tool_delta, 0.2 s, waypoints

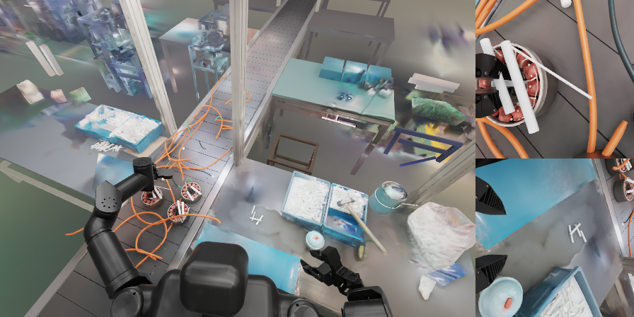R 290 994 259, -42 71 57, 81 0 59, 51. L -485 1096 615, -19 98 -6, 32 0 -95, 8. Camera 1149, 0 78 62, 100 0 0

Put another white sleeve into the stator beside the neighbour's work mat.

R500501500501499500501 L502500500500500500507
